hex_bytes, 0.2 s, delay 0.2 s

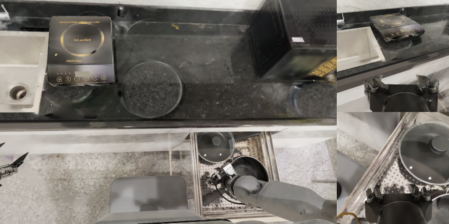R 310 1093 68, -20 95 25, 82 2 57, 65. L -445 753 121, 29 61 74, 94 -3 -34, 88. Camera 846, 8 94 33, 100 -9 0

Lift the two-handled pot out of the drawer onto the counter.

5B08B27477796D079F40A800800800800800800000
